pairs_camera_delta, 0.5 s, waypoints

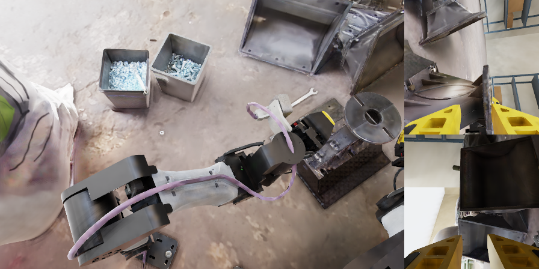R 463 -24 661, 20 -89 42, 1 43 90, 21. L 248 -27 637, 76 -53 38, 21 -34 -92, 26. Camera 785, 3 -37 -93

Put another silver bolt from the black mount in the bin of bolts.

R: position x=+8 y=-17 z=-7 rotation rx=-1.0 ry=+22.1 rz=-30.4 grip=-1 | L: position x=-69 y=+14 z=+16 rotation rx=+5.5 ry=-22.8 rz=+37.4 grip=+1
